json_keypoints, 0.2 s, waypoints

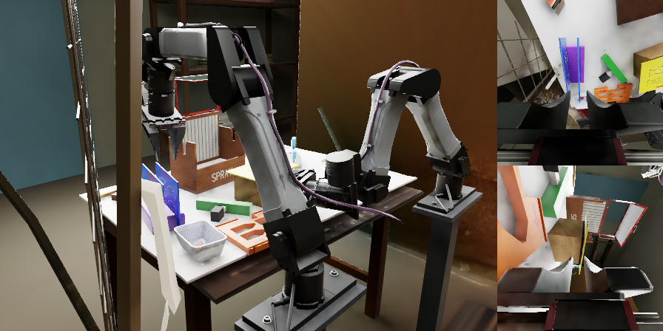R 271 45 76, 98 18 -7, 6 10 99, 24. L 426 278 166, 25 -8 -96, -30 -95 0, 34. Camera -345 777 427, 68 -67 -31, -71 -71 -1
{"right": {"points": [153.3, 24.1, 85.0, 269.9, 42.9, 54.4, 272.4, 47.4, 97.6]}, "left": {"points": [395.4, 288.0, 282.0, 417.6, 252.8, 166.2, 433.8, 304.1, 166.3]}}

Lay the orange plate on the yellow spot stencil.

{"right": {"points": [157.8, -8.7, 129.2, 266.1, 25.7, 84.9, 273.5, 29.9, 128.0]}, "left": {"points": [372.8, 281.6, 287.1, 391.0, 238.2, 172.0, 424.4, 294.5, 174.7]}}
